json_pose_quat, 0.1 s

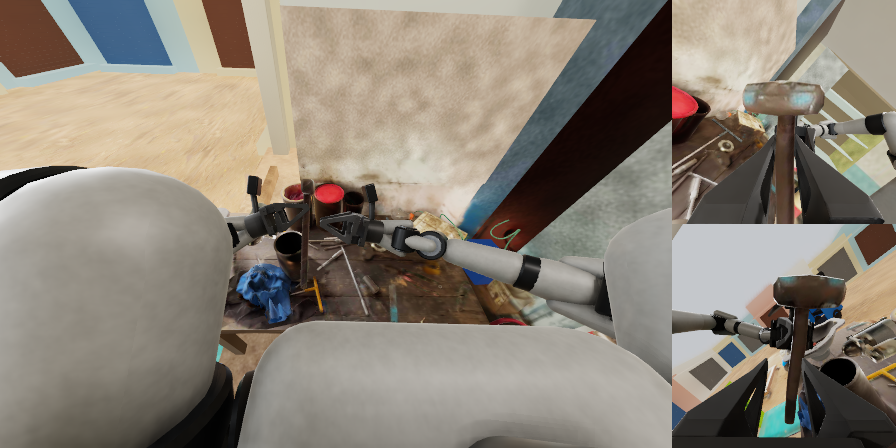R 391 81 272, 3 98 17, 79 8 -61, 41. L 424 133 285, 33 -92 20, -74 -12 66, 22. Base. Camera 65 62 614, 69 -1 -73, 1 -100 3
{"right": {"position": [0.391, 0.081, 0.272], "rotation": [0.683, -0.584, -0.270, -0.345], "gripper": 0.041}, "left": {"position": [0.424, 0.133, 0.285], "rotation": [0.646, 0.615, -0.153, 0.425], "gripper": 0.022}, "base": [0.000, 0.000, 0.000]}

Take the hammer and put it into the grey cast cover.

{"right": {"position": [0.391, 0.072, 0.272], "rotation": [0.682, -0.583, -0.272, -0.348], "gripper": 0.040}, "left": {"position": [0.425, 0.168, 0.282], "rotation": [0.603, 0.669, -0.138, 0.412], "gripper": 0.000}, "base": [0.000, 0.000, 0.001]}
